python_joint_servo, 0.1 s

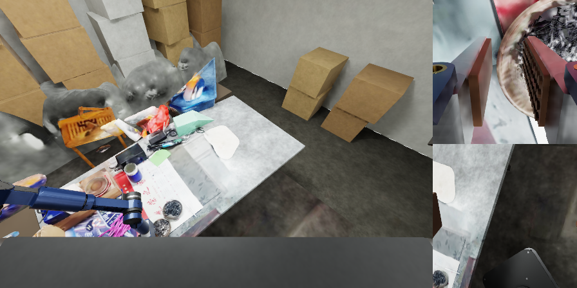R joints 88 -66 -147 87 141 52, 249 -508 739, 57 -1 -82, -51 -79 -34, 75. L joints 58 74 -63 133 -38 -4, 207 303 62, -1 0 -100, 93 36 0, 19. Torso joints 417. Base. Camera 23 1 1049, 63 0 -78, 0 -100 0
right.servo_j([1.539, -1.144, -2.562, 1.526, 2.457, 0.915])
right.gripper.move(0.075)
left.servo_j([1.005, 1.287, -1.104, 2.315, -0.669, -0.076])
left.gripper.move(0.019)
torso.move(0.417)
base.move(0.000, 0.000, 0.000)

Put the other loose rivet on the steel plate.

left.servo_j([0.990, 1.292, -1.086, 2.281, -0.669, 0.002])
left.gripper.move(0.021)
